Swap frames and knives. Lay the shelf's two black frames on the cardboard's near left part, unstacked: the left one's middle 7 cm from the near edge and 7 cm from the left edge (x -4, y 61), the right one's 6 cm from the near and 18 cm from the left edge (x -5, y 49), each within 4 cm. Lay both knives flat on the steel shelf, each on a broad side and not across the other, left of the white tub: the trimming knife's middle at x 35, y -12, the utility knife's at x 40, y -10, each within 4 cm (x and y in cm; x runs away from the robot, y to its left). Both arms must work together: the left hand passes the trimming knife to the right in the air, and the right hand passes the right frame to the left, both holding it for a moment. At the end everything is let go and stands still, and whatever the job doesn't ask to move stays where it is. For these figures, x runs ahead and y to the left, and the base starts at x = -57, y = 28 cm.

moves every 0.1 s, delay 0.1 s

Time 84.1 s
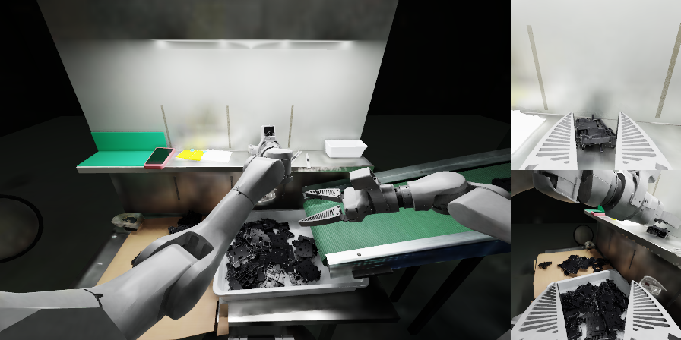C531 R537609376415542533532490594119e617574261 L506588450486526595599499515070e457577306 E500530

L500499500500500500490
L500498500500500500490
L500498500500500500490
L500498500501500500490
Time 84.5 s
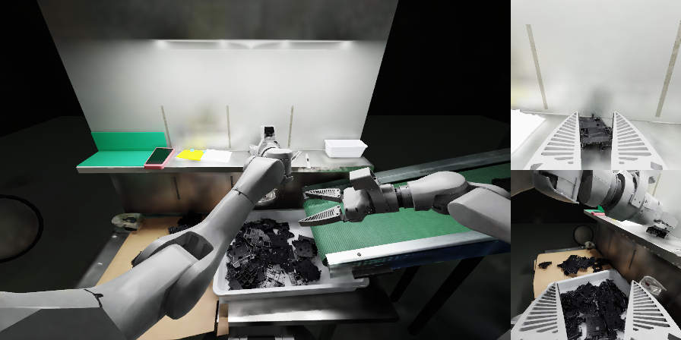C531 R537609376415542533532490594119e617574261 L506589450486527595599499515054e457577306 E500530

L500498500501500500490
L500498500500500500490
L500499500500500500490
L500500500500500500490
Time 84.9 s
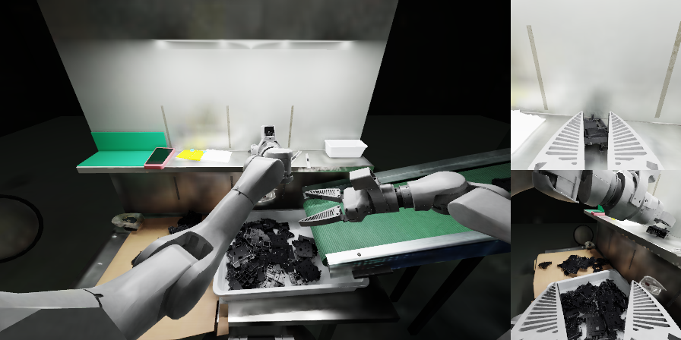C531 R537609376415542533532490594119e617574261 L506588450486527595599499515037e457577306 E500530

L500500501500500500490
L500500501500500500490
L500500500500500500490
L500500500500500500490
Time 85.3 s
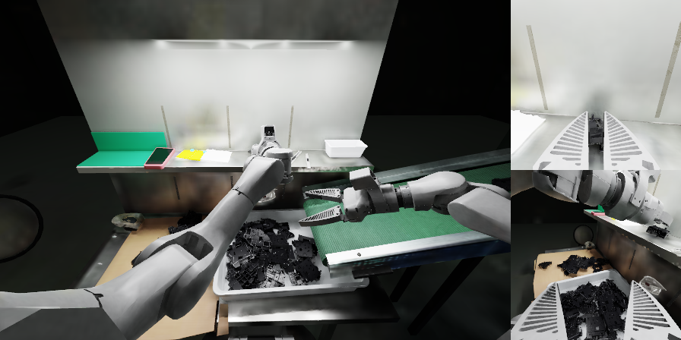C531 R537609376415542533532490594119e617574261 L506588450486527595599499515020e457577306 E500530

L500500500500500500490
L500500500500500500492
L500500500500500500494
L500500500500500500495
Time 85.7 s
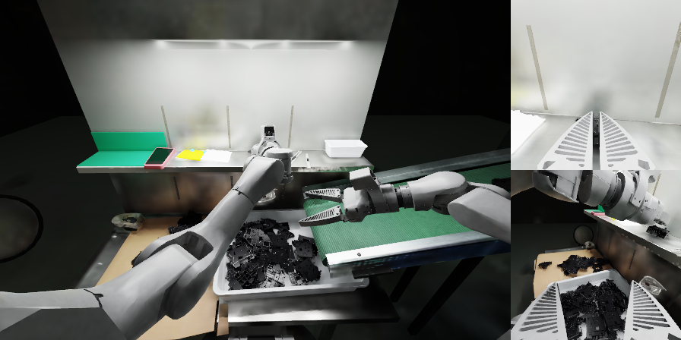C531 R537609376415542533532490594119e617574261 L506588450486527595599499515004e457577306 E500530

L500500500500500500495
hold
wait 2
L500498496500500500540
L501495492500500500540
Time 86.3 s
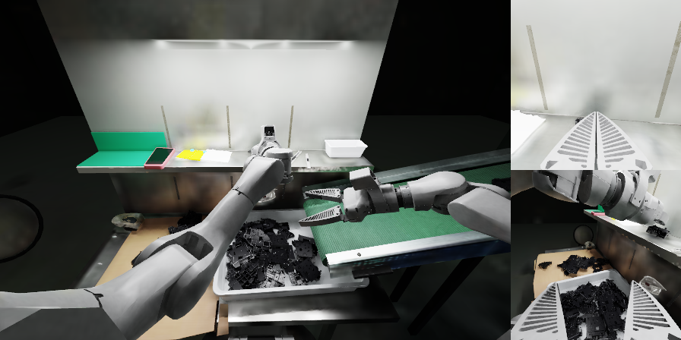C531 R537609376415542533532490594119e617574261 L506587449486526595599499515012e457577306 E500530

L502495486501500500540
L502497484501500500540
L501499485501500501540
L501499488501500501540
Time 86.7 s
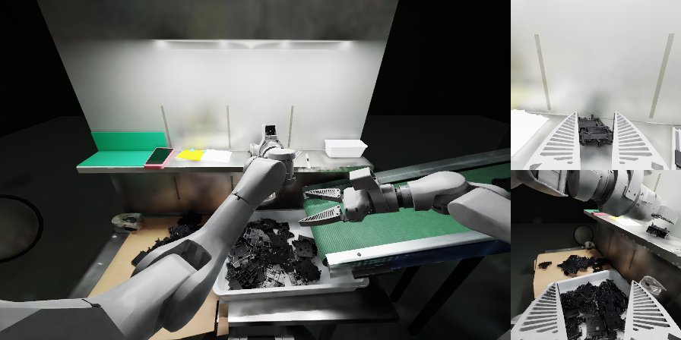C531 R537609376415542533532490594119e617574261 L507585444486524596599498515076e457580303 E500530

L501500490501500501540
L501501492501500501529e504508490
L500501493501500501513e505508490
L503502492
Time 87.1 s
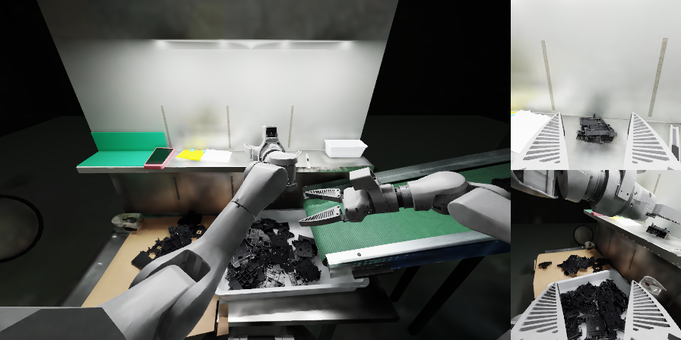C531 R537609376415542533532490594119e617574261 L507584441485522596599499515117e457583300 E500530

L502501492
L502500493
L502501496
L501501498
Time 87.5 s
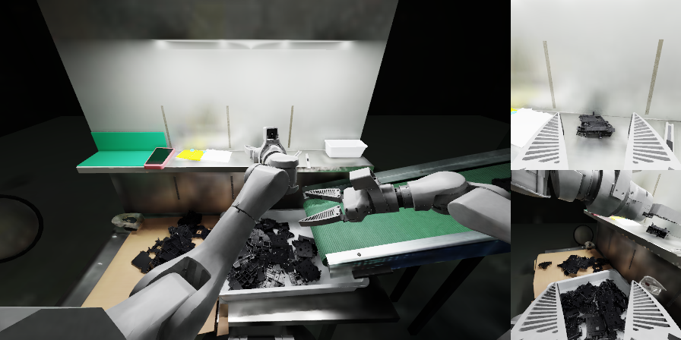C531 R537609376415542533532490594119e617574261 L507584439485522596599499515117e458584298 E500530

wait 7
L500503503500502500495
L499507505500504500495
L497513510499506500494
L495516513498508499500
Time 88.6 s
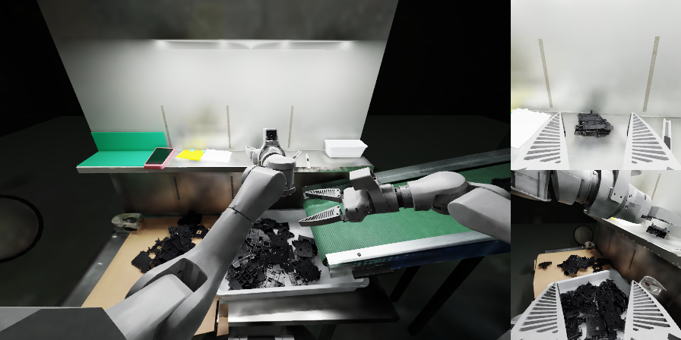C531 R537609376415542533532490594119e617574261 L508587440491523597600499510112e455585298 E500530

L494515514499506500500
L494511512499503500500
L497509509499502500500
L497506508
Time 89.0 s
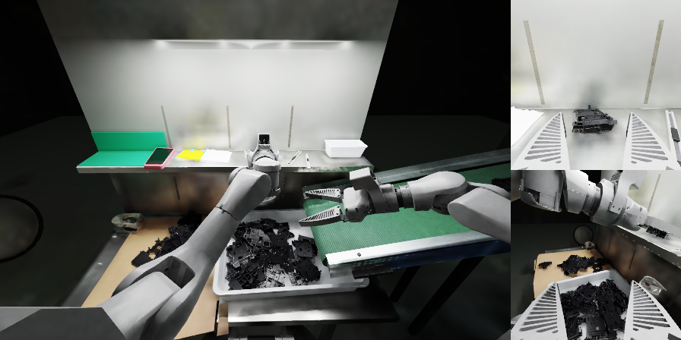C531 R537609376415542533532490594119e617574261 L507592444497525597600500503110e450584299 E500530

L498506508
L499505507
L499503505
L500503505
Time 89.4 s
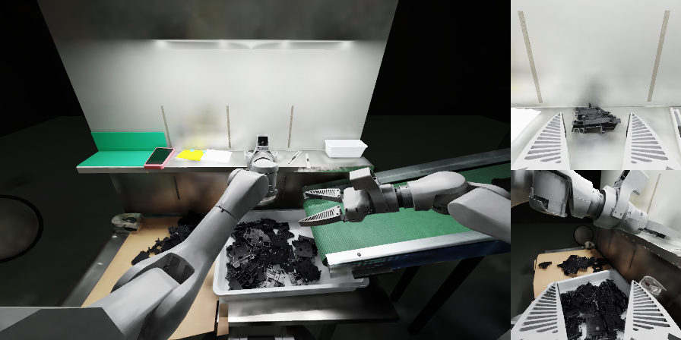C531 R537609376415542533532490594119e617574261 L506594446497525597600500503110e450583300 E500530

L500503506
L500503506
L500501504
L500499502
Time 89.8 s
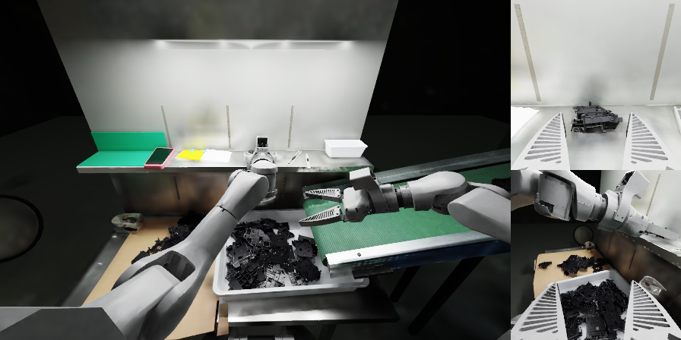C531 R537609376415542533532490594119e617574261 L506596448497525597600500503110e450583301 E500530

L501498501
L501498501501501499495
L500498501501501499495
L499499501500500500490
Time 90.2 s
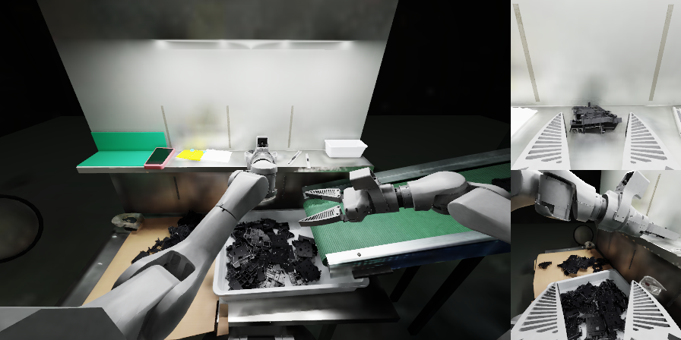C531 R537609376415542533532490594119e617574261 L507596448498525597600499502106e450583301 E500530

L500500501500500500490
L500500501500500500490
L500501500500500500490
L500500500500500500490
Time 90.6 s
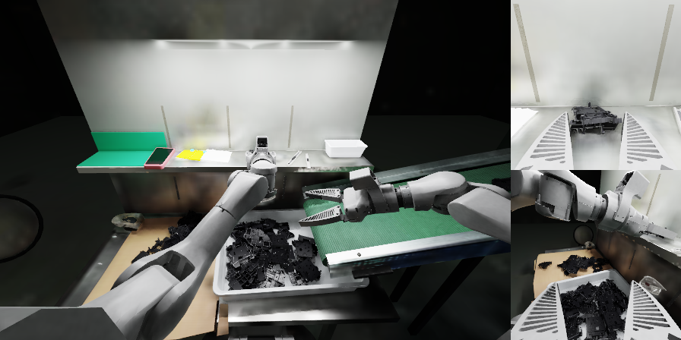C531 R537609376415542533532490594119e617574261 L506596448498525597600499502091e450583301 E500530

L500500500500500500490
L500500500500500500490
L500500500500500500495
L500500500500500500495
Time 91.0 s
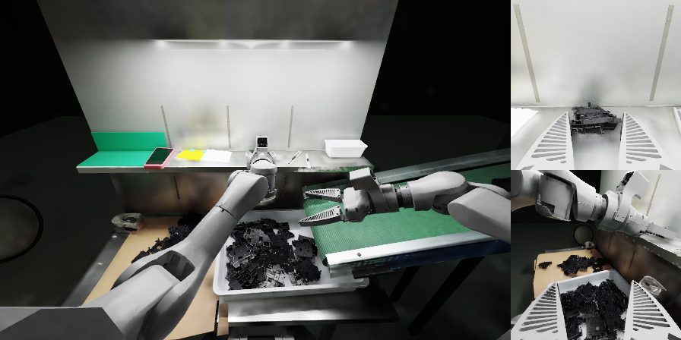C531 R537609376415542533532490594119e617574261 L506596448498525597600499502090e450583301 E500530

L500500500500500500495
L500500500500500500505
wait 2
L500497498
L500495496
